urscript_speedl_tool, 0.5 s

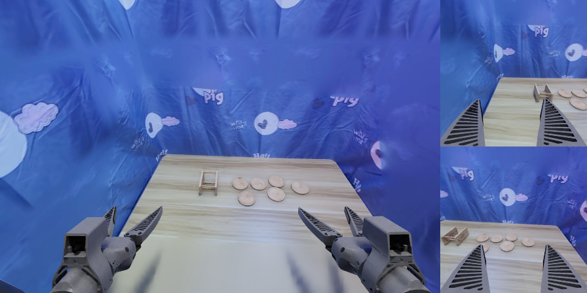R 288 438 298, 0 37 93, 100 -2 1, 118. L -234 434 299, 0 35 94, 100 1 0, 119. Base. Camera 660, 0 58 81, 100 0 0

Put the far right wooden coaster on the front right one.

speedl(in_tool([0.000, 0.000, 0.000, 0.00, 0.00, 0.00]), a=5) # right
rq_move(3) # right
speedl(in_tool([0.000, 0.000, 0.000, 0.00, 0.00, 0.00]), a=5) # left
rq_move(3) # left
set_base([0.046, 0.020, 0.000])
